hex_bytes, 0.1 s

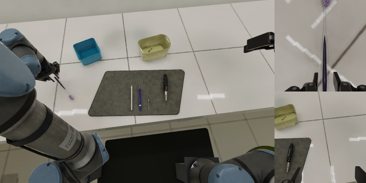R 363 329 294, 0 89 46, 100 0 0, 87. L -483 698 417, 0 100 0, -71 0 -70, 29. Camera 748, -1 90 43, 100 1 0

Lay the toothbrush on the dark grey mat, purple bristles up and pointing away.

80080080080080080001281780080D800800800AC4
